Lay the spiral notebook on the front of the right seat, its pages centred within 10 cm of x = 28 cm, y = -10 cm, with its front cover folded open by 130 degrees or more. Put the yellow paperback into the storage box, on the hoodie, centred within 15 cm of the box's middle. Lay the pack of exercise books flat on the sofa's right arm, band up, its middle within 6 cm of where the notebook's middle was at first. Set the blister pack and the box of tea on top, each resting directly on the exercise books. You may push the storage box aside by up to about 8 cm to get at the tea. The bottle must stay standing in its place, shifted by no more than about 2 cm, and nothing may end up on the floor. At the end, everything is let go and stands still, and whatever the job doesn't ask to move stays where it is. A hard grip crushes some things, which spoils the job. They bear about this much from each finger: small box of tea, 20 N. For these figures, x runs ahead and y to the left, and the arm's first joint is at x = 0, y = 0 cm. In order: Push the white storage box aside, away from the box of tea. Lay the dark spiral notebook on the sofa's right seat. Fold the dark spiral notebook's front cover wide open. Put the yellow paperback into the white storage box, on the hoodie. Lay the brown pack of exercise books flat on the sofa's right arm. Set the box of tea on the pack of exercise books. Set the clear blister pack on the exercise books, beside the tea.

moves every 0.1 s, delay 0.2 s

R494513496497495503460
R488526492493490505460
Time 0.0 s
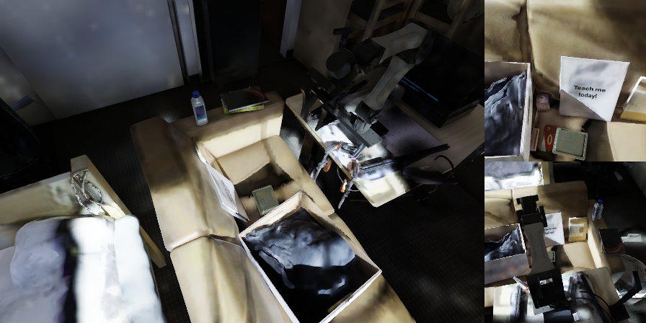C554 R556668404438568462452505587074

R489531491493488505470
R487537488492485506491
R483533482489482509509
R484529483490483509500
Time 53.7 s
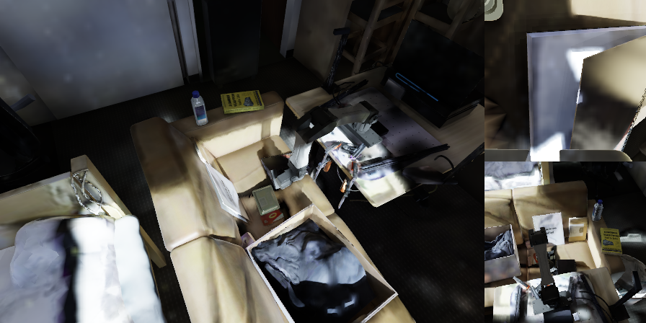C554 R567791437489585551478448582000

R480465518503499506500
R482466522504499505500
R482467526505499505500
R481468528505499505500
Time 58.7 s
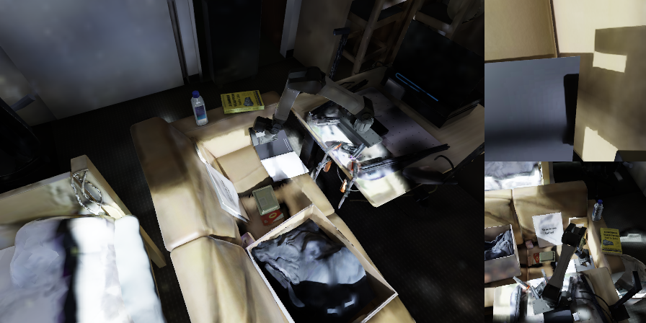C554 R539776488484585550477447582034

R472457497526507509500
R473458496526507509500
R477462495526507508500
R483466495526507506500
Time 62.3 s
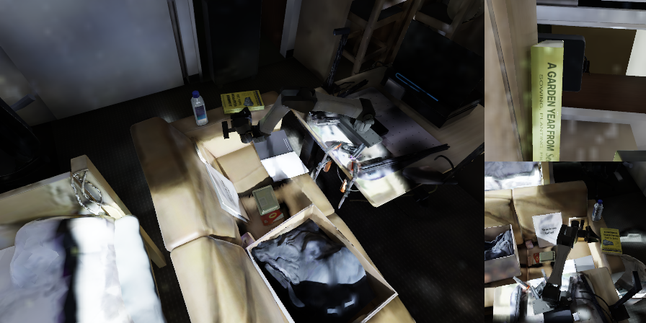C554 R506737497479510597500401510034

hold
hold
R500500500500500499517
R501501500500500499517
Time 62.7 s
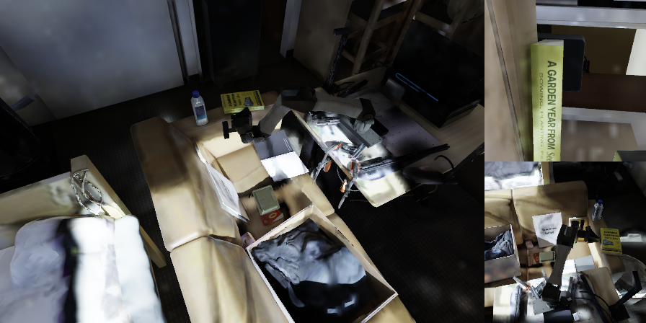C554 R506737497479510597501401510034

R503501504500501499508
R505501508500502499500
R506500512500503499500
R506500514500504499500
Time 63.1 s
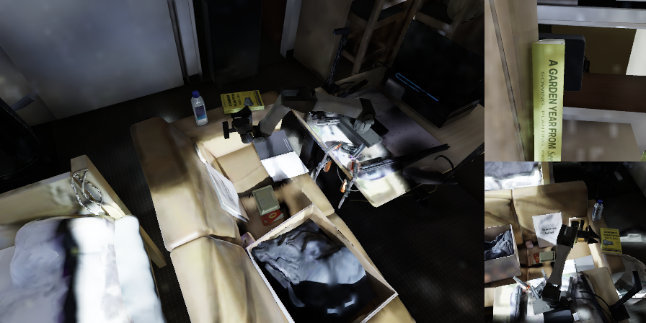C554 R507738498479510597501401510051

R505499512500503499500
R503500507
R502500505500502499500
R502499505
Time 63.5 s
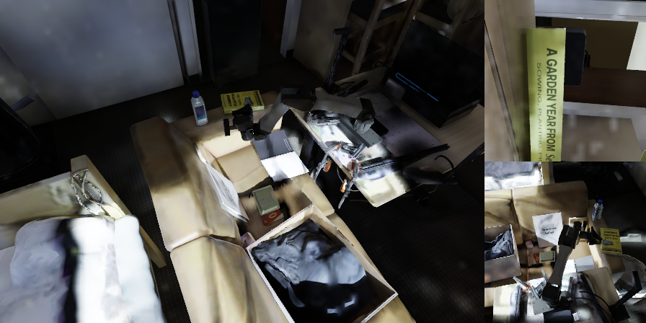C554 R508738502483510598501401510051

R503499507
R504500509500502499500
R503500506
R500499503
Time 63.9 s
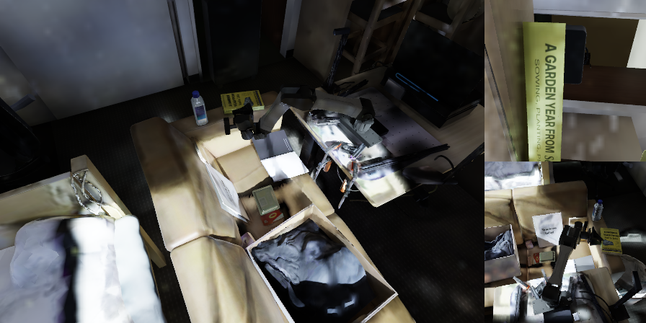C554 R509738503484510598501401510051

hold
hold
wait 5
R499499500500500500460
R499499500500501500460
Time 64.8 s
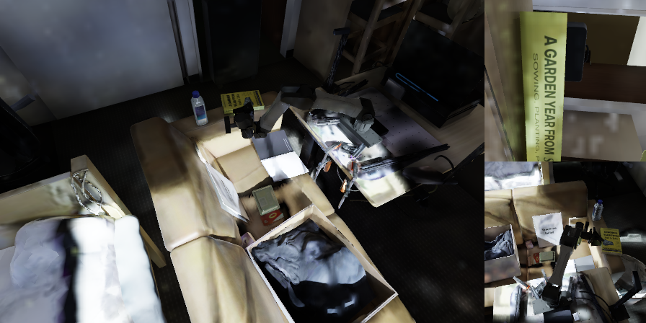C554 R510738505485510598500401510051

R499499500500501501463
R499498500500501501475
R500498500500501501475
R500498500500501501475
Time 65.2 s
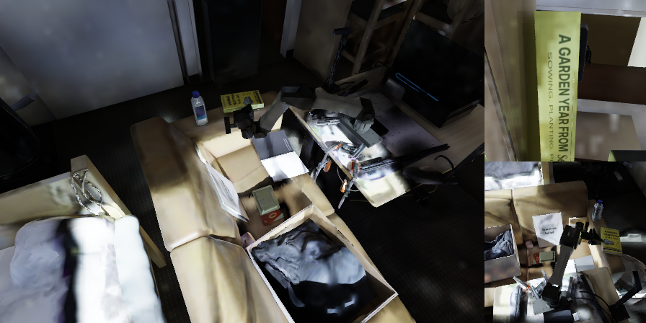C554 R510738505485510598499401510026

R499489500501501503490
R498480499501500504490
R500467495501500504490
R503454491501501504490
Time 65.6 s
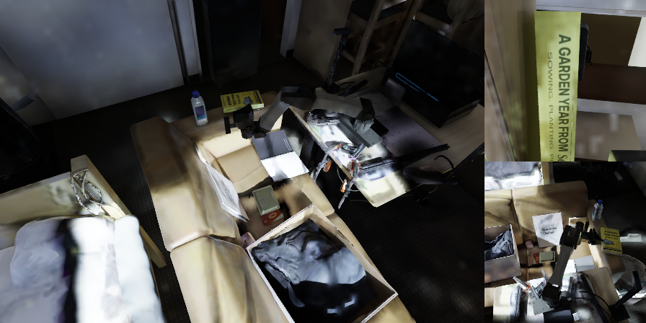C554 R510738505485511598499401511026

R506444480500498503490
R505438469500495504490
R502440458499491506490
R499447453498488508490
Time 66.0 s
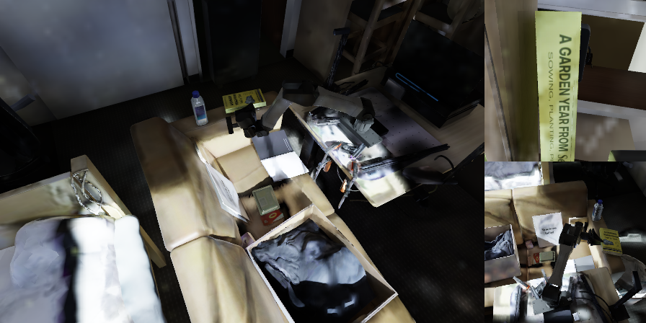C554 R513734502484513598492401511026

R500456453497486507490
R503462456497486505490
R505464459496487504490
R505463460496487504490
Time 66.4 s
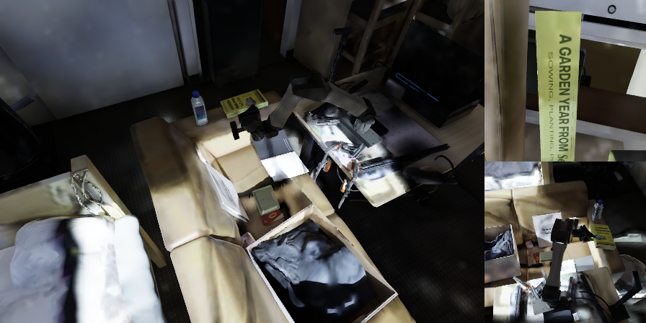C554 R514725487470516594487402513026

R505461459496487505490
R505460457496487505490
R505461456496487505490
R506463457495488504490
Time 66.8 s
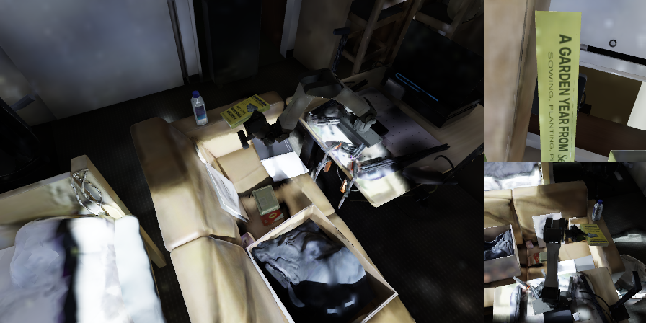C554 R516721474455522587477404513026

R508464458495488504490
R509465459495488503490
R511467459496488503490
R511469459496489503490
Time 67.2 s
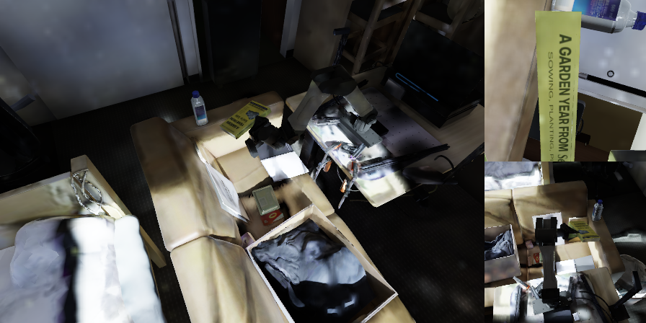C554 R517716459442529577470405513026

R512470459496489503490
R513471459495490503490
R514470459495490503490
R514470460495490503490
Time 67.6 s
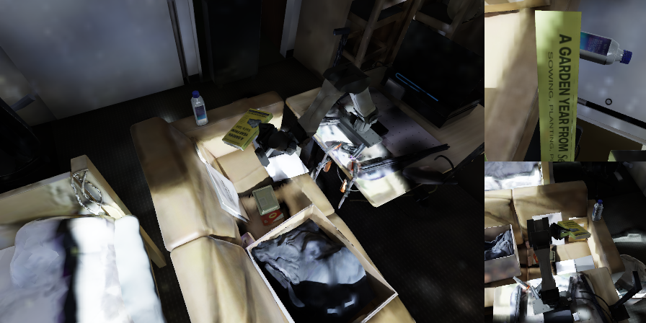C554 R520713444433535565463408510026

R511474475496495504490
R511475476496495504490
R513475472496494504490
R514473466495493504490
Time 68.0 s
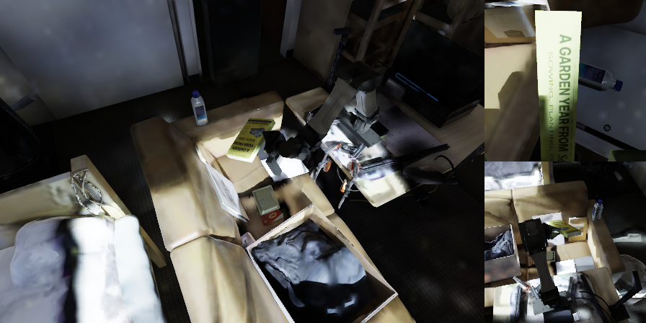C554 R523711431426540554457410508026

R510471472495495506490
R509471469494495506490
R509471468494495506490
R510469463493494506490
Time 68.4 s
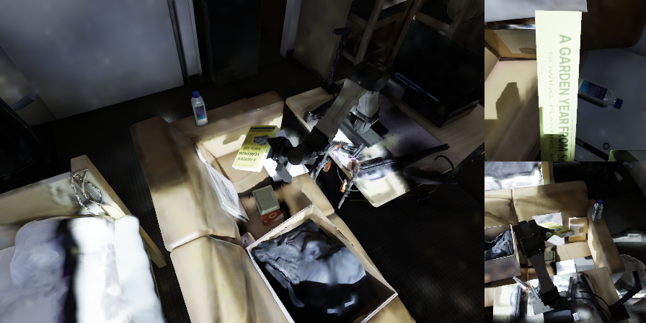C554 R528711421423545546451413504026

R506468470493496508490
R506467466492495508490
R506467465492495508490
R509467461492494507490
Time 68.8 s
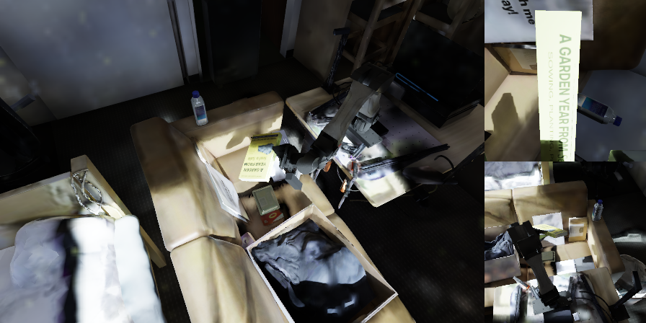C554 R532711410422549538447415500026

R506468469493496507490
R507468466492495507490
R507469465492495506490
R509469460492494506490
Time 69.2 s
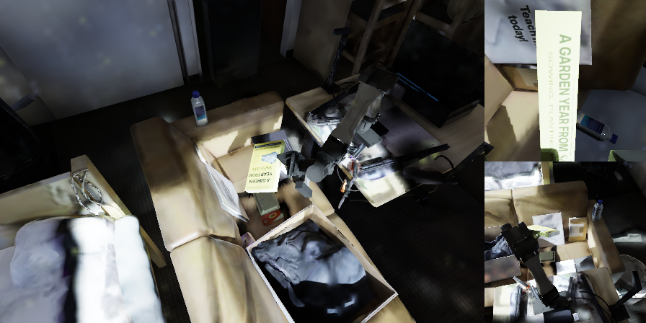C554 R535710399420552530445417497026

R506470468492496506490
R507473466492495506490
R508475465493495505490
R510476461493493504490
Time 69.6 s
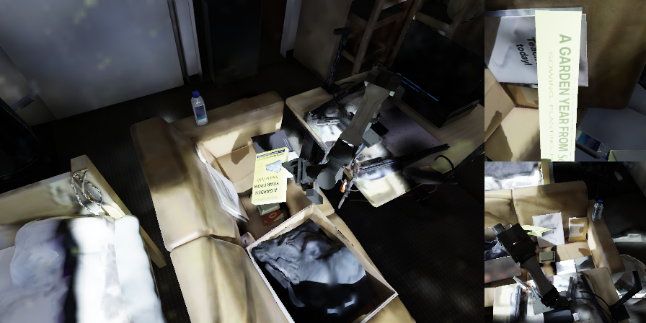C554 R539708388419555520443418495026

R506477468494495505490
R508481465493494504490
R508484464495494502490
R510485459495493502490
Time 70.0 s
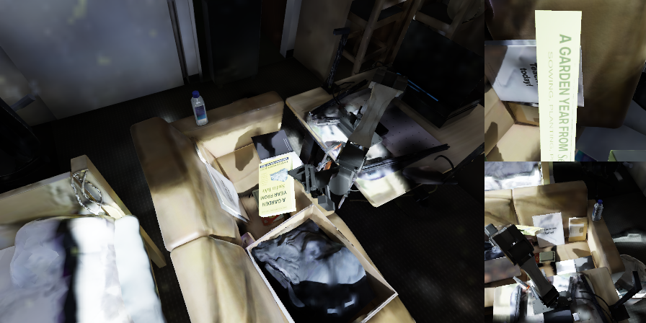C554 R543705377418557511442419493026

R507485467495495503490
R509484466494494503490
R508483464494494502490
R509482458493493502490
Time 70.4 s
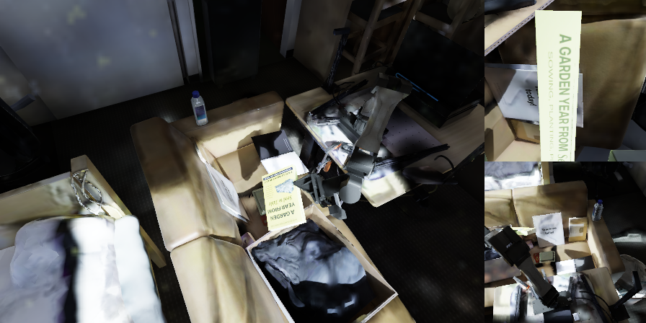C554 R547705366420560502440421489026

R506482466493495503490
R508482464493494502490
R509482462494493502490
R509482456494492501490
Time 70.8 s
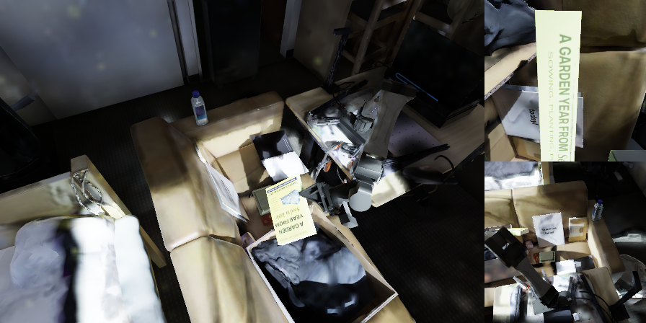C554 R551704355422563493438423485026

R507482465494494502490
R508485463494493502490
R508488462494493502490
R506490462494493503490
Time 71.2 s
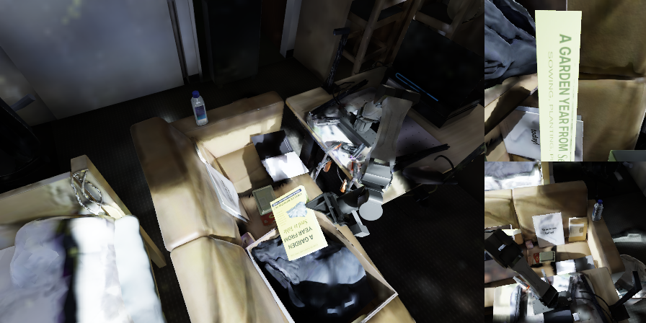C554 R554704345425565486437424482026

R507497460494493503490
R507502459494494503490
R503499464493496503490
R500505468493497504490
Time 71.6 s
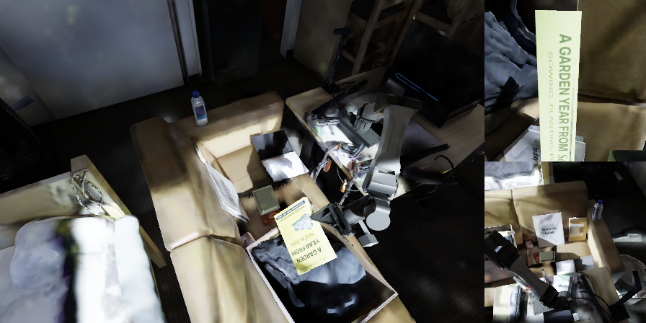C554 R558708335429567481436426477026

R498509472493499504490
R496506473492500505490
R496510471490500506490
R496509471490500506490
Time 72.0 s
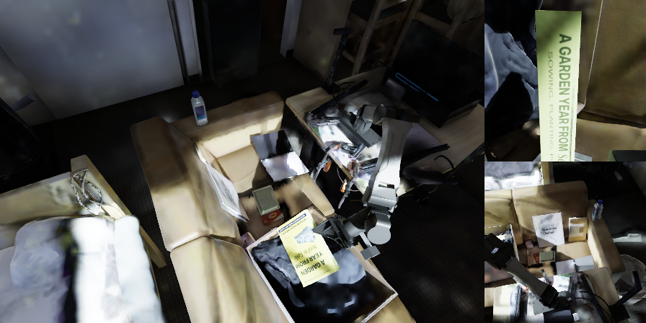C554 R560718329431570480436428473026

R496505470489501507490
R495495473488501507490
R495497477489501505490
R497500482490501504490
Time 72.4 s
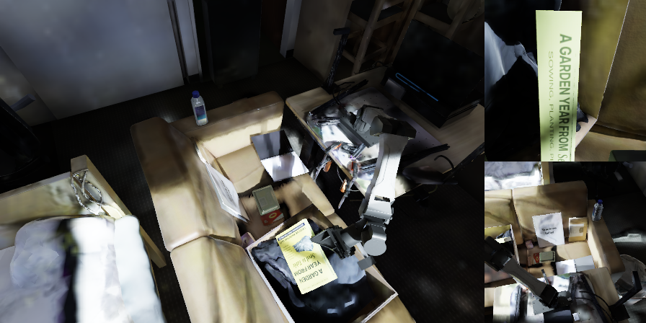C554 R560727324431569479436428472026

R497501483491501504490
R498501485492501504490
R499499487493501503490
R500500488493501503490
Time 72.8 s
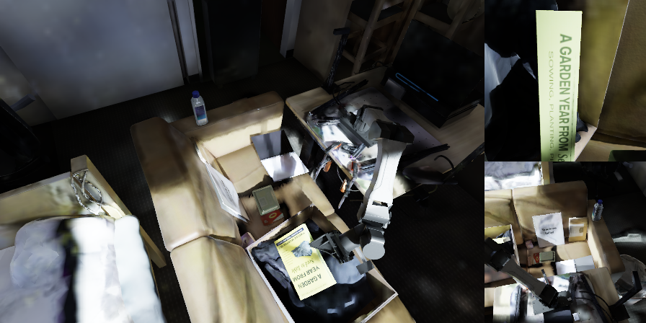C554 R559730322430567477438426474026

R501501490493501502490
R501503491494501502490
R501504491494501502490
R502505492495501501490
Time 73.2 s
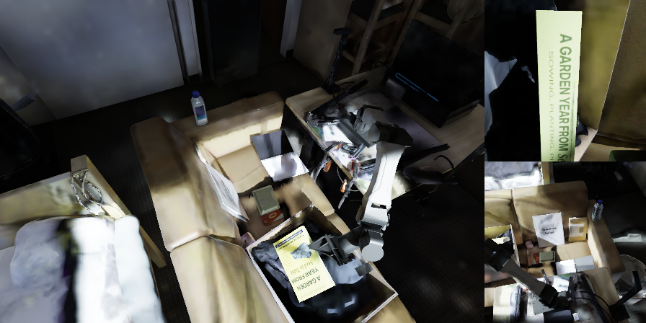C554 R558732321429566477439425475026

R502504492495501501490
R501503493495501501490
R501502493495501500490
R501501494495501500490
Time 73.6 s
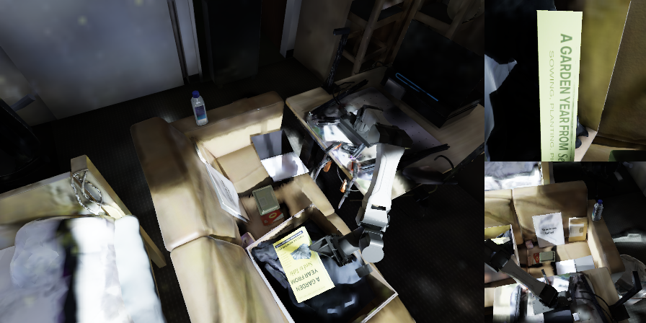C554 R558733320428565476439424476026

R501501495495501500490
R501500495495501500490
R501500495495501500490
R501500496496500500490
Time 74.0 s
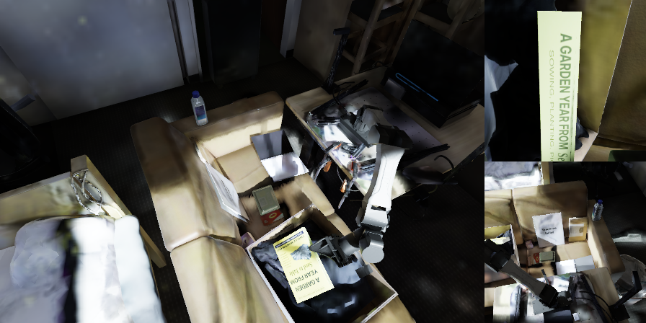C554 R559733320428565476439424476026

R500500496497500500490
R500499497
R500499498
R500498498
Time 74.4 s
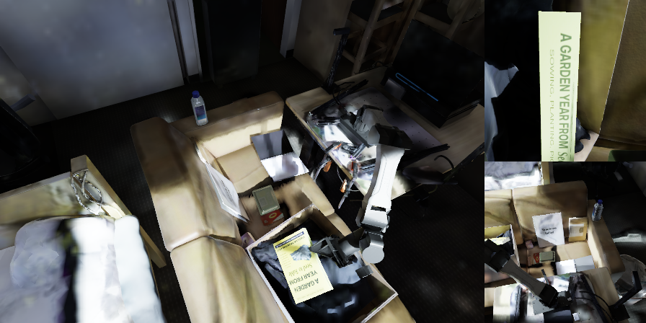C554 R559734319428565475439424479025

R500498499
R500498499
R500498499
R500498500
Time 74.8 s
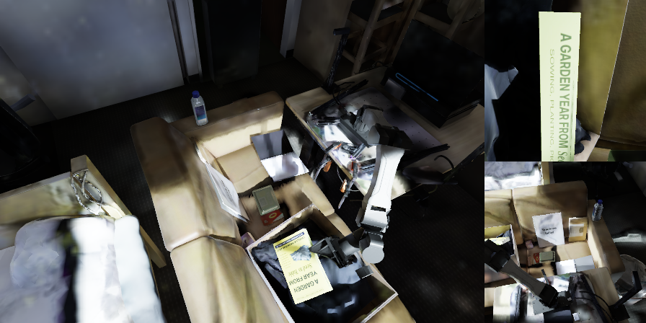C554 R559734319428565475439424479025

R500497500
R500497500
R499497500
R500497500
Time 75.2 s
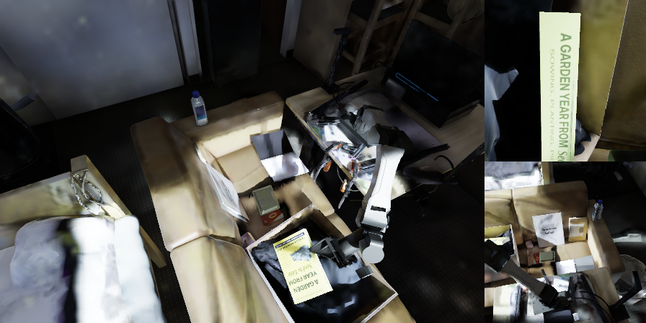C554 R559734319428564474439424480025

R500497500500500501540
R499497500500500501540
R499497500500500501540
R500500505503500500525
R500503506504500499507
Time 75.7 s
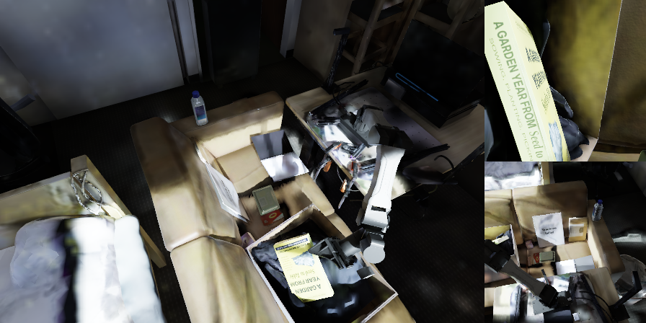C554 R559733317428563472440422482058

R500504507504500499505
R501505507504500499500
R501505507504500499500
R501505507504500499500
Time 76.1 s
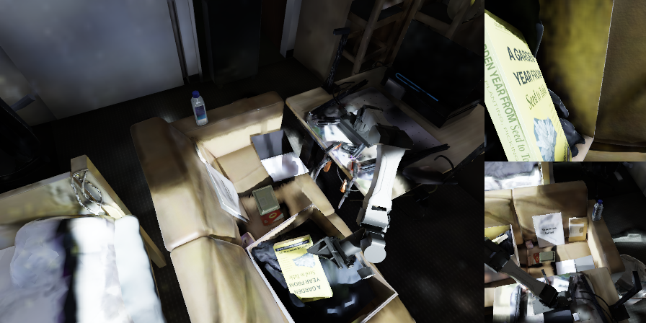C554 R558732317427562472440422483073

R500510506506500493500
R499515505509500487500
R499520503510499482500
R496524500508500480500
R502515502504501484500
R508504504502501488500
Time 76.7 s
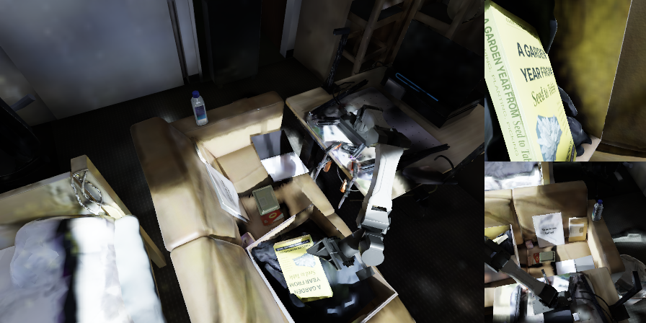C554 R559732317434571476434429475073

R510484505500501493500
R510463501497501496500
R503440499494502498500
R498422497491502499500
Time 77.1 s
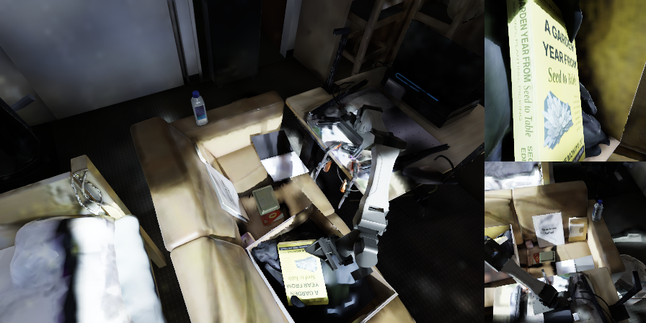C554 R560734321441579483426439470074

R492428505488505500500
R488441515486507500500
R483467529485510500500
R479488534483512500500
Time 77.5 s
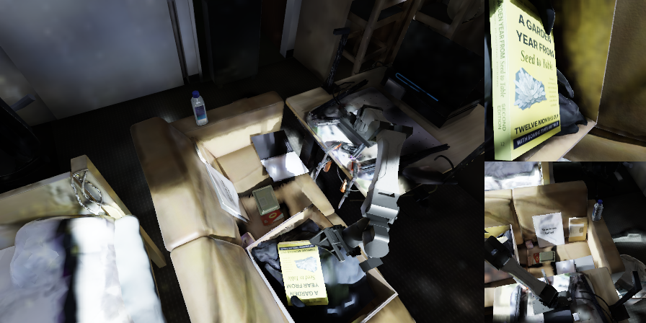C554 R560715323441578481426438473074

R478500530481513500500
R478502524478512501500
R478497518475512503500
R478491516474512504500
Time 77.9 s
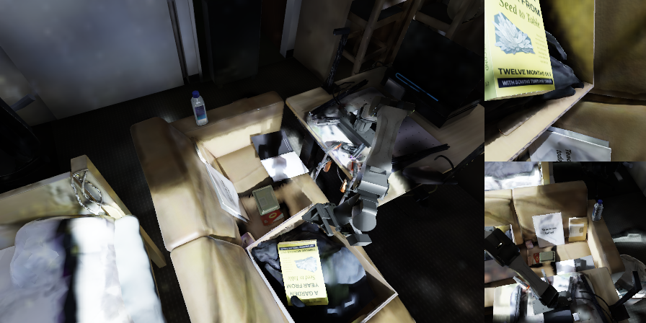C554 R555712340440578485423438484074

R481486503476509504500
R480487504476509504500
R479490509476509504500
R479494520477511504500
